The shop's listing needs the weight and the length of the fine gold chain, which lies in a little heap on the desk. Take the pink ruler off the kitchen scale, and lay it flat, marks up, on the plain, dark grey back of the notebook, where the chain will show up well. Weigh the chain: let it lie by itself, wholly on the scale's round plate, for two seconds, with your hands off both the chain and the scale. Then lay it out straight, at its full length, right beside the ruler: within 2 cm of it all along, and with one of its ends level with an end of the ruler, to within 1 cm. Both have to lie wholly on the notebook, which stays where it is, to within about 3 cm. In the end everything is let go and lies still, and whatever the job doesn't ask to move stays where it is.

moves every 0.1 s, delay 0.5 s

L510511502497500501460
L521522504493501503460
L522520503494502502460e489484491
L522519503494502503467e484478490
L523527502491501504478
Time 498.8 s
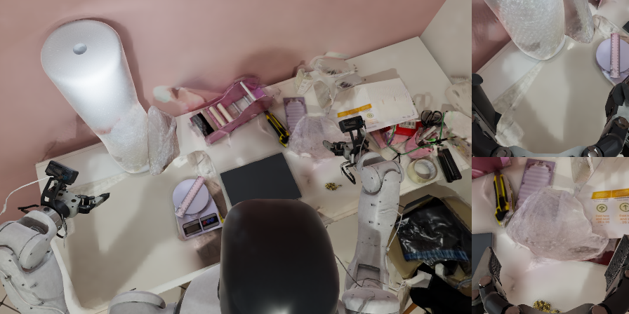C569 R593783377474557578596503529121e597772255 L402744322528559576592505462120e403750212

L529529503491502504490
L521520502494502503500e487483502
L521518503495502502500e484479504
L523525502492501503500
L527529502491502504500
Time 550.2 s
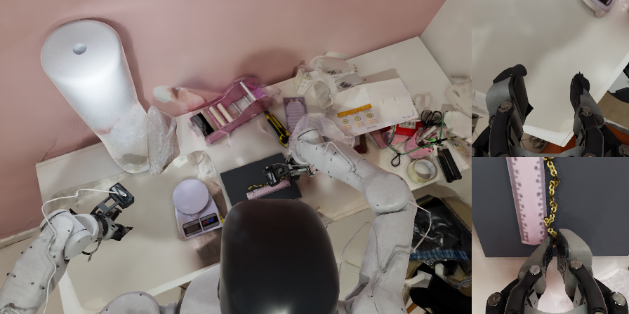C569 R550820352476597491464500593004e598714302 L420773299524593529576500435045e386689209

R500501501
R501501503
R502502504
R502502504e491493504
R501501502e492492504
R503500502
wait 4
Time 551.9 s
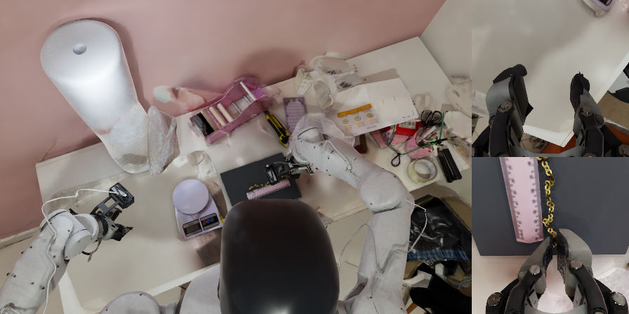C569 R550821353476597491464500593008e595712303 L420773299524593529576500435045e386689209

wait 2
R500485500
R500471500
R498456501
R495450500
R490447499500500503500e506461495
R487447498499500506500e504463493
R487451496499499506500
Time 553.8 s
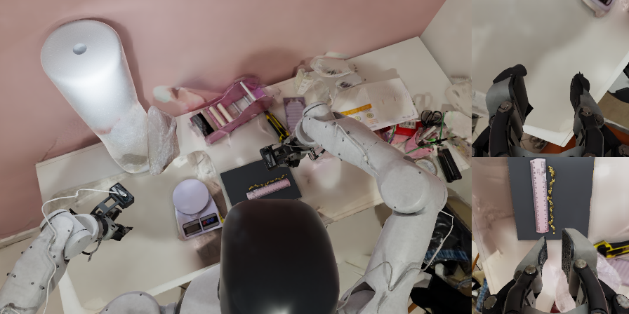C569 R540779349464592487464499593015e595681298 L420773299524593529576500435045e386689209

R485523496501499497494
R486523496501499497495
R483528497501500496495e474508509
R478532495500500495495e469511510
R488522497500499496500
R488522497501499496500
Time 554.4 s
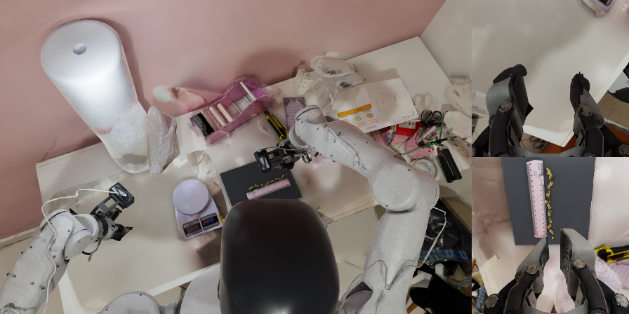C569 R535786348467594488464499593009e590683300 L420773299524593529576500435045e386689209

R484527499502500496500
R478532495501500496500
R488521497500500497506
R491521497500500497500
R491526500502500497500
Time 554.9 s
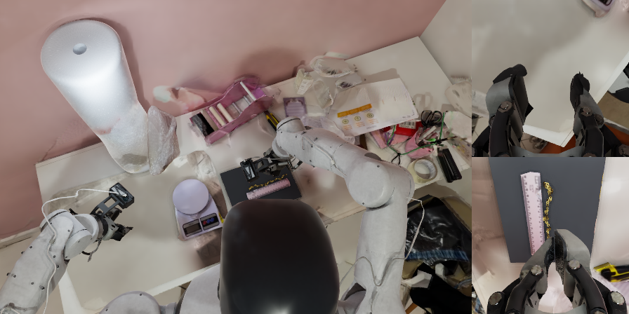C569 R528797348473596491464499593000e580688303 L420773299524593529576500435045e386689209

R491521496
R495519497
R498520501
R498517499
R499514499
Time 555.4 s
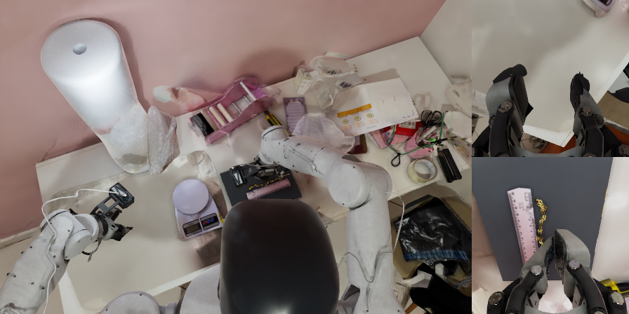C569 R521810347478597493464499593000e572695305 L420773299524593529576500435045e386689209

R499513500
R500511499
R500507499
R500506499
R501504496
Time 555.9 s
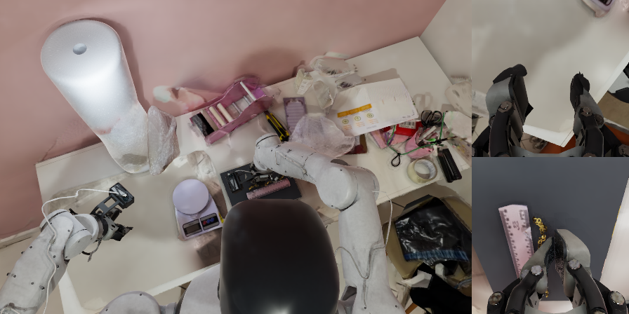C569 R519818346479597493464499593000e569702306 L420773299524593529576500435045e386689209

R502502494
R503500495
R504500496
R504500495
R503500496
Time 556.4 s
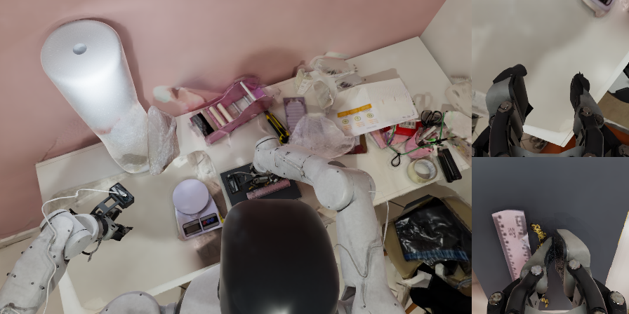C569 R519822345479597493464499593000e568705306 L420773299524593529576500435045e386689209

R502499498
R502499500
R502500501
hold
hold
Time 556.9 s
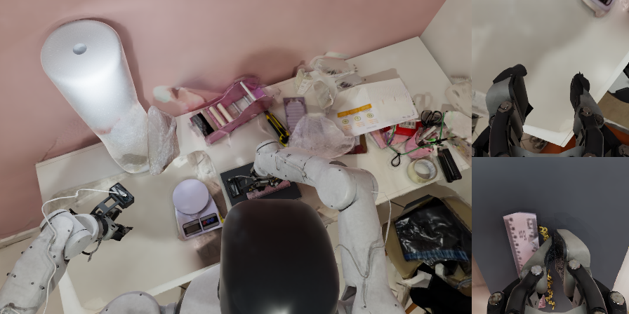C569 R520822342479597493463499593000e569704306 L420773299524593529576500435045e386689209

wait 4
R501484503499500500516
R501468506499500500516
R509453511500500503512
R518449509499500506500
R527448510499501506500
R527448509499501507500
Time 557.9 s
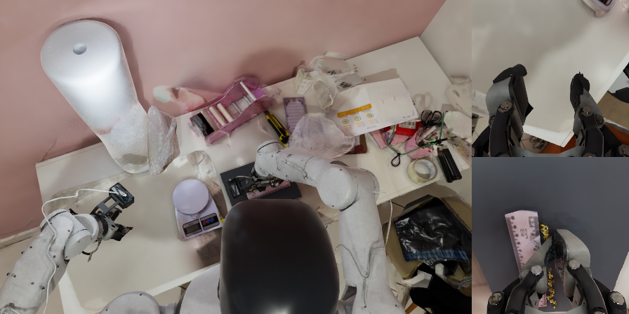C569 R521821342479597491464501593004e571701306 L420773299524593529576500435045e386689209

R525448508499500507500e538477487
R525450508499500507500e535481486
R518458507499501506500
R515467506499501505500
R507482503
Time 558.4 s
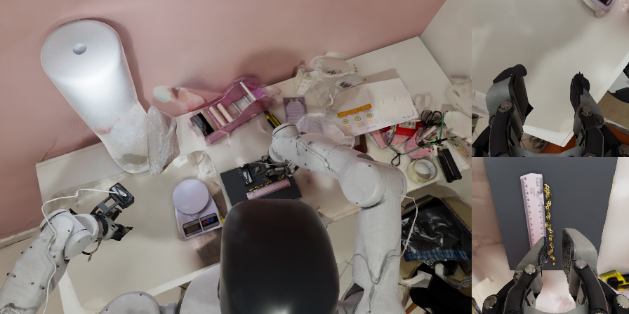C569 R531797346472595488464501593016e582688303 L420773299524593529576500435045e386689209

R501492503
R497498500
R497498500
R497498500
R497498500
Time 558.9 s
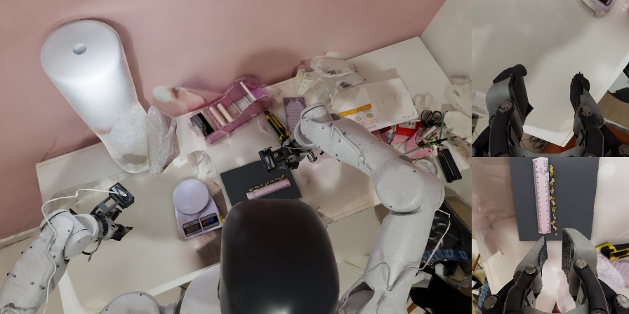C569 R541780349464592486464500593016e594681298 L420773299524593529576500435045e386689209

R498499500
hold
hold
hold
hold
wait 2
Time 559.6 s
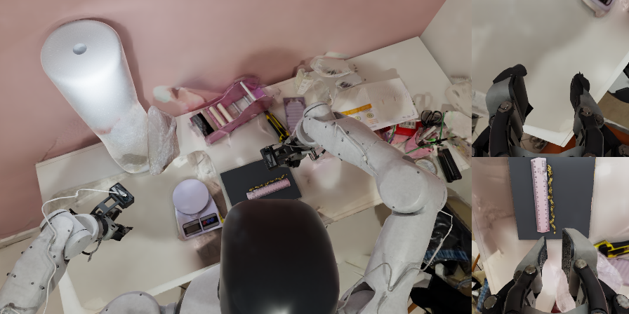C569 R540779349464592486464500593016e595681298 L420773299524593529576500435045e386689209

hold
hold
hold
hold
hold
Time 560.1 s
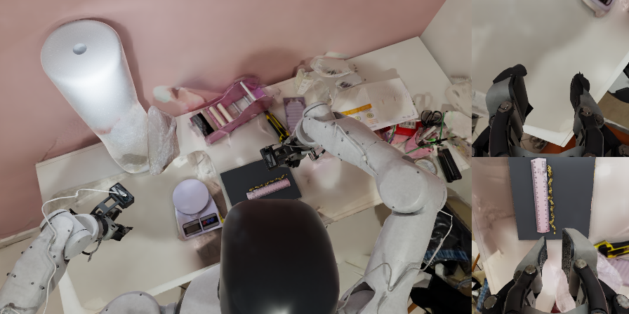C569 R540779349464592486464500593016e595681298 L420773299524593529576500435045e386689209

hold
hold
hold
hold
hold
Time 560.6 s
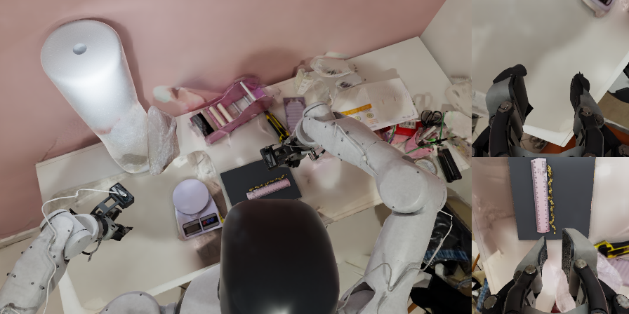C569 R540779349464592486464500593016e595681298 L420773299524593529576500435045e386689209

done
